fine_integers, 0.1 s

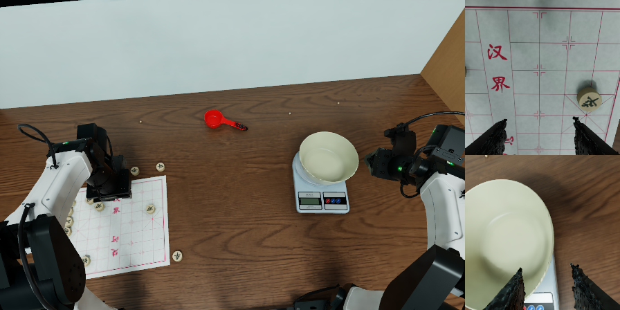R 335 -399 170, 65 9 -76, -15 -96 -25, 32. L 344 277 94, 5 0 -100, 5 -100 0, 39. Camera 23 -15 813, 50 -3 -87, -10 -99 -2
33457,-39892,17012,-27597,3455,-9997,3210,34359,27694,9435,-31389,-739,-721,3894

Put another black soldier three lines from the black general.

33822,-39848,17684,-27301,3250,-10251,3236,32889,24074,9879,-31393,-584,-592,3970
